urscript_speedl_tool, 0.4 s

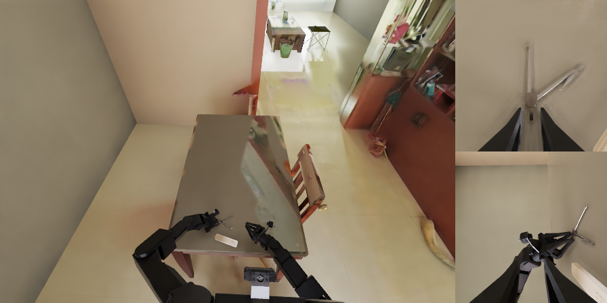R 99 1101 511, -73 0 68, -1 100 0, 27. L -75 1209 581, 64 70 31, 44 0 -90, 21. Camera 1222, -1 71 70, 100 1 0

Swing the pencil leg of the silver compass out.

speedl(in_tool([0.000, 0.000, 0.000, 0.00, 0.00, 0.00]), a=5) # right
rq_move(184) # right
speedl(in_tool([0.020, 0.001, -0.022, 0.01, 0.00, 0.01]), a=5) # left
rq_move(194) # left
